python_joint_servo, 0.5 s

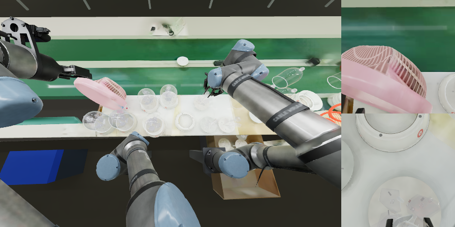R joints -75 -92 -114 -73 105 244, 426 -251 154, -22 22 -95, 76 65 -3, 32. L joints -44 -53 -111 -85 71 42, 370 373 418, 46 1 -89, 1 -100 -1, 88. Camera 87 7 766, 32 -1 -95, -2 -100 1
right.servo_j([-1.303, -1.613, -1.989, -1.273, 1.840, 4.252])
right.gripper.move(0.032)
left.servo_j([-0.761, -0.926, -1.943, -1.491, 1.240, 0.737])
left.gripper.move(0.088)

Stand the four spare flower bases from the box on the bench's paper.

right.servo_j([-1.303, -1.617, -1.994, -1.263, 1.840, 4.252])
right.gripper.move(0.062)
